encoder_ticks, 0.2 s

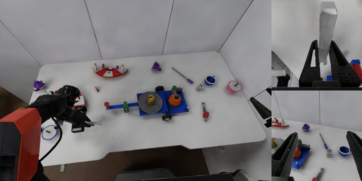R joints -52 67 -19 -60 72 13, 250 -367 292, 93 35 1, 35 -93 0, 70. L joints -5 109 -69 46 -14 -94, 290 260 56, 1 -24 -97, 100 -3 2, 14. Camera 73 61 688, 51 -5 -86, -9 -100 0
1459,2811,1835,1364,2868,2195,70,1993,3285,1265,2572,1886,978,14

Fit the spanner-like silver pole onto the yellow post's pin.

1468,2806,1831,1381,2859,2189,70,1895,3201,1342,2469,1966,944,0
